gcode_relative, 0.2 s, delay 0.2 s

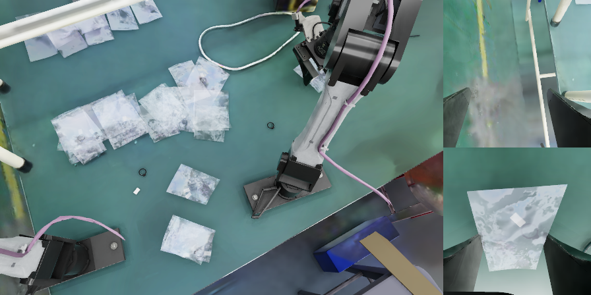R 281 -474 19, 22 9 -97, 22 -97 -4, 67. L 276 534 320, 84 2 -55, 1 -100 -2, 87. Camera -113 -37 709, 36 -14 -92, -33 -94 1

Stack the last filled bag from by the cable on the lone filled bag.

T1 G91 G1 X-9.0 Y25.0 Z7.9 A0.8 B0.8 C1.8 S61.0
